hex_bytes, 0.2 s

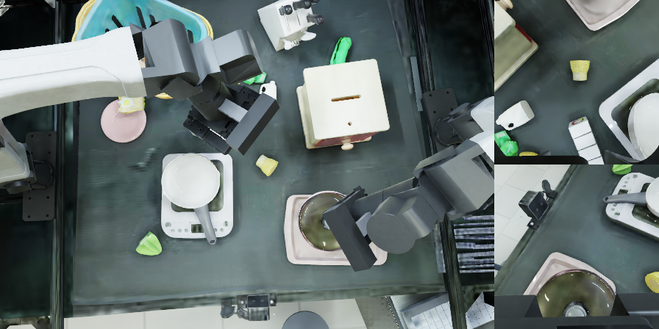R 167 618 -29, -56 77 -30, -48 0 88, 22. L -54 601 165, 32 92 -22, -60 2 -80, 65. Camera 721, -1 99 13, 100 1 0

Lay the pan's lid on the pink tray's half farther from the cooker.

63A68C7A67FA8027FCFFF9E78A79E678175B825202
